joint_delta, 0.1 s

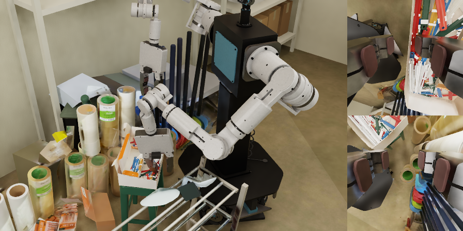R joints 26 60 -14 -105 106 78 45, 373 -249 655, 12 7 -99, 43 -90 -1, 70. L joints -131 -94 145 -83 -49 106 -131, 425 104 457, -22 -17 -96, 89 -44 -13, 55. Camera 862 1478 1755, -28 -78 -56, -94 34 0

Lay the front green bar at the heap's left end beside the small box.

R499503502500499497497501 L502502500499501498502496
